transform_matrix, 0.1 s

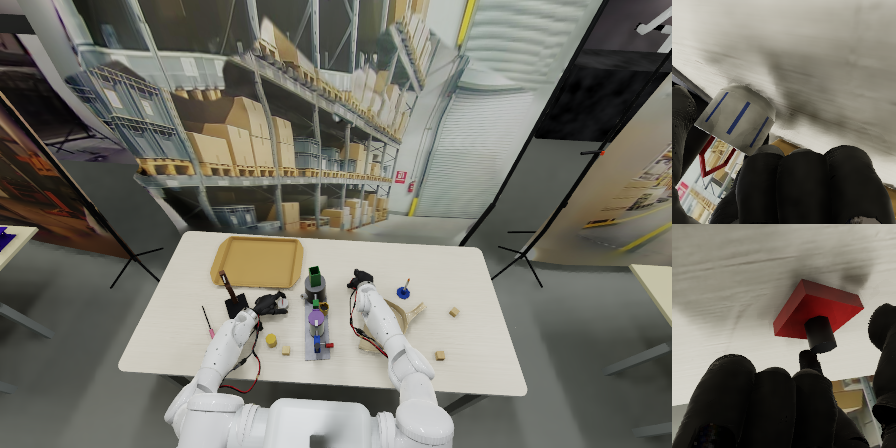R 645 -111 26, 33 63 -70, -87 49 3, 53, tips -1 -105 209, 7 -170 203, -3 -123 128, 10 -123 116, 29 -121 107. L 511 208 15, 14 -86 -49, 98 20 -7, 56, tips -23 108 226, -15 176 208, -14 122 126, 0 125 114, 14 123 106. Camera -74 -20 1255, 66 1 -75, 5 -100 3
right matrix: -0.367 -0.869 0.332 0.645 -0.601 0.493 0.629 -0.111 -0.710 0.031 -0.703 0.026; gripper: 0.053; thumb: -0.001 -0.105 0.209; index: 0.007 -0.170 0.203; middle: -0.003 -0.123 0.128; ring: 0.010 -0.123 0.116; little: 0.029 -0.121 0.107
left matrix: -0.160 0.977 0.142 0.511 0.469 0.202 -0.860 0.208 -0.868 -0.071 -0.491 0.015; gripper: 0.056; thumb: -0.023 0.108 0.226; index: -0.015 0.176 0.208; middle: -0.014 0.122 0.126; ring: 0.000 0.125 0.114; little: 0.014 0.123 0.106

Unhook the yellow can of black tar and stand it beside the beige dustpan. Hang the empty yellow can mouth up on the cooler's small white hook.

right matrix: -0.362 -0.869 0.338 0.646 -0.601 0.495 0.627 -0.113 -0.712 0.024 -0.702 0.029; gripper: 0.054; index: 0.008 -0.169 0.203
left matrix: -0.160 0.977 0.143 0.512 0.470 0.203 -0.859 0.210 -0.868 -0.070 -0.491 0.017; gripper: 0.059; thumb: -0.022 0.109 0.226; index: -0.014 0.176 0.208
